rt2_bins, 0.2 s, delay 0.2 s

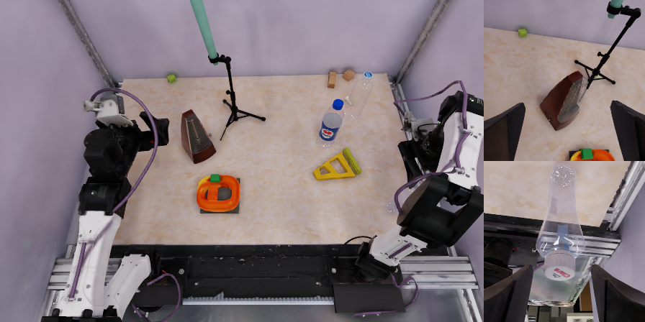R 199 -442 200, -3 0 -100, 16 -99 0, 58. L 312 272 327, 98 -13 -14, -9 -96 27, 88. Camera -170 12 966, 49 3 -87, 0 -100 -3

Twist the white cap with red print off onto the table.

0 127 127 127 128 130 128 255 128 128 128 128 128 128 0
